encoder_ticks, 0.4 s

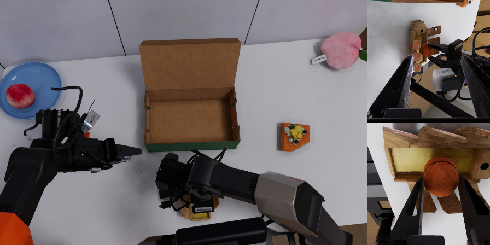R joints 64 124 -109 73 -2 -25, 165 -4 56, 0 -1 -100, 100 -2 0, 37. L joints -12 91 -73 46 -48 -25, 257 151 178, 9 -79 -60, 3 -61 80, 55. Camera 74 50 870, 34 -4 -94, -11 -99 0
2777,3463,808,2878,2026,1769,37,1916,3080,1217,2577,1499,1764,55

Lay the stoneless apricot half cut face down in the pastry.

2715,3318,945,2719,2130,1786,26,1817,3094,1707,1829,1316,1292,56
